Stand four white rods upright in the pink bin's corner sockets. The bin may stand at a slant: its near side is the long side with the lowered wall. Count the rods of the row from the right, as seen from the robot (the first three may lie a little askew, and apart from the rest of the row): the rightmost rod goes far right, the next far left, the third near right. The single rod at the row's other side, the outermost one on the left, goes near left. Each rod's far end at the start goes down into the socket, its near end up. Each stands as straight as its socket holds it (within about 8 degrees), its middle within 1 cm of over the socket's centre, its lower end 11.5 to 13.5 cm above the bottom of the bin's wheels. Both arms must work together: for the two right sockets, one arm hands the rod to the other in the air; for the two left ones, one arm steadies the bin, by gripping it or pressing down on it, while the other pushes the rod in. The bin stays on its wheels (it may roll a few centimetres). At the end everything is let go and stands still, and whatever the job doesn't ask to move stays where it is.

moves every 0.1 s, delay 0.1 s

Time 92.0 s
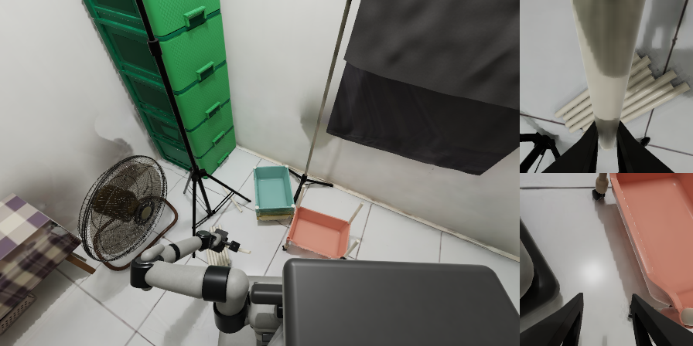C551 R590789338449572548559489580039e622675284 L456785366514598514466518408015e418674303

R494498503499499496500 L527492504498497494490
R494498503500499496500 L522494504497496495490
R493499502499498495500 L528493504496494494490
R489498503499497495500 L537490506497494492490
R493498503500498497500 L528495501498497494490
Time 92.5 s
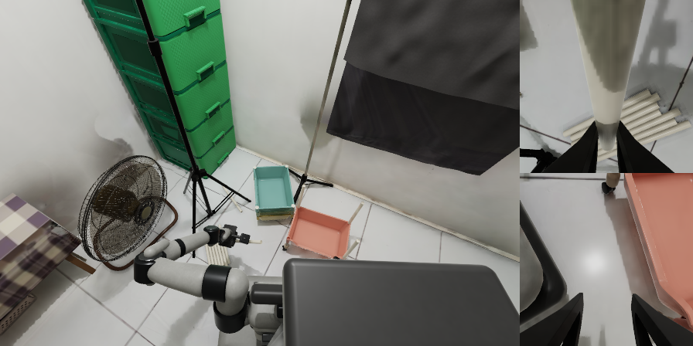C551 R585790337453578542555488583039e622674284 L473780369526596512478518404015e419676307

R494498506500498496500 L524496501498496495490
R494499508499498495500 L530494504497495494490
R489498511500497495500 L539490507498495493490
R492498508500497497500 L529494503499497495490
R491498507500497498500 L525495502498497495490
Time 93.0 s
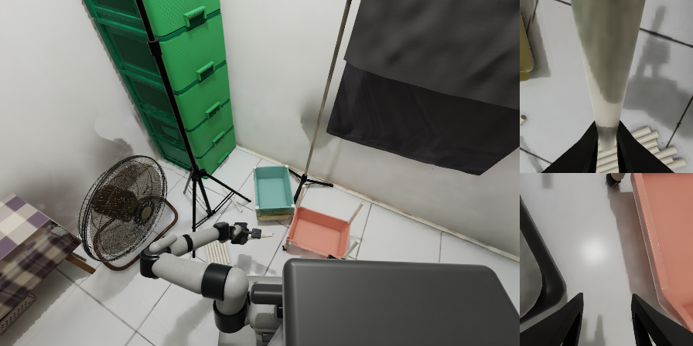C551 R582791339458582539551486585039e622675284 L487776370535593510486516402015e421679313

R492500507499497496500 L529494504497495494490
R488499508499497496500 L538491507498494493490
R490498507499497498500 L527495502499497495490
R493499510499497497500 L526496501498497495490
R495500515499497495500 L529494504498495494490
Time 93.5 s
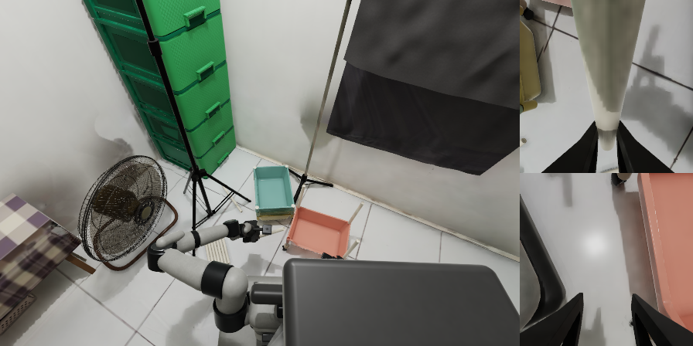C551 R580792341462586534547486587039e622677285 L500774371542590510496512401015e424683318

R492499518499497496500 L538491506498495493490
R493498513500497498500 L527495501498497495490e504515510
R494499512500497498500 L527495501498497495490e504516509
R495500513498497496500 L530495502497495494490
R493499518499497496500 L538493503497494492490
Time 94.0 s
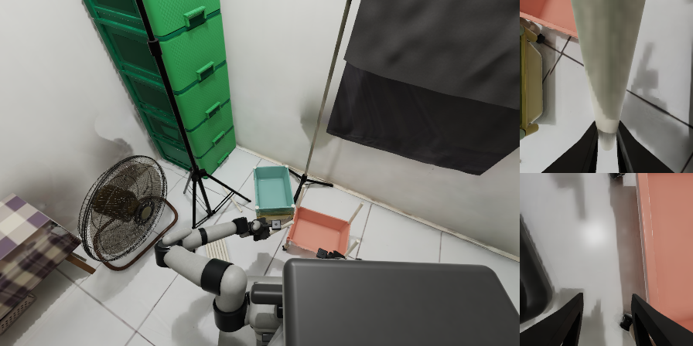C551 R579794347467590530543486589039e623681286 L515770373551585511505509401015e427690323

R493497513500497498500 L526495502498497495490
R494499513499497498500 L524496502498497496490
R497500516498497496500 L528495505497495495490
R496499521500497496500 L536492505498494493490
R498500515 L527495501498497495490
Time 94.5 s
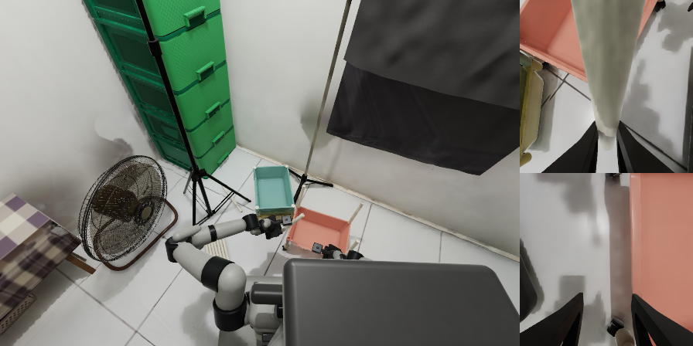C551 R577794354471592526537486592039e624687288 L531765375559580512514505401015e432697329

R500500511499499498500e496503507 L520498501498497496490
R500500511e496502508 L516498503498496497490
R499495516501498497500 L518497502498497497490
R497494516502498498500 L516497500498499497490
R498498508 L511498502499498498490
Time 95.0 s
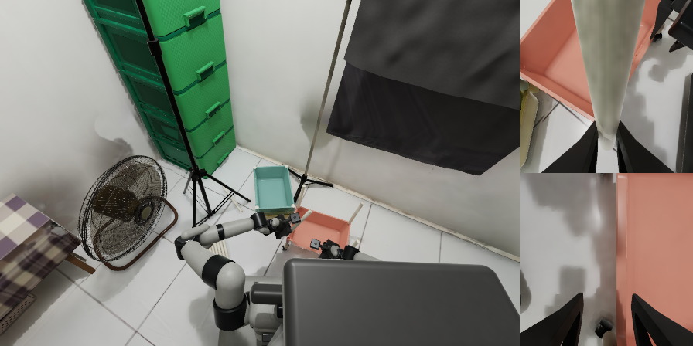C551 R577795358474593525535486592039e623690291 L540764375563576513518501402015e437702332

R500499506500499499500 L508499502
R502499507 L507499501499499499490
R501498506 L506499501499499498490
R500498506500499499500 L505500501
R501498505 L505500501
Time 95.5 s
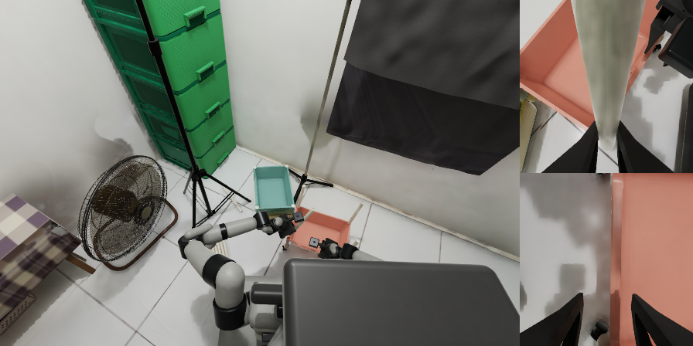C551 R577795359474594524534486593039e623691292 L543763376565575513520500402015e439704334

R501498506 L506499501500499499490
R501498506500500499500 L504499502
R501498505 L502501500
R500497504
R501497503
